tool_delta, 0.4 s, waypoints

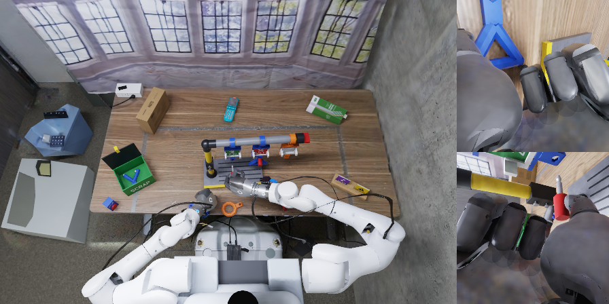R 0 1207 459, -22 52 83, 96 25 10, 15, tips -49 -148 236, -47 -173 236, -21 -141 139, -5 -146 136, 10 -155 126. L -143 1363 377, -40 87 29, 59 0 81, 80, tips -57 118 230, -58 213 230, -19 148 133, 3 148 132, 18 157 122. Camera 1387, -2 90 43, 100 2 0

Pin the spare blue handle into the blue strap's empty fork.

R500500500500500500485t500500500 L500501507499500501453t502506500i502496500
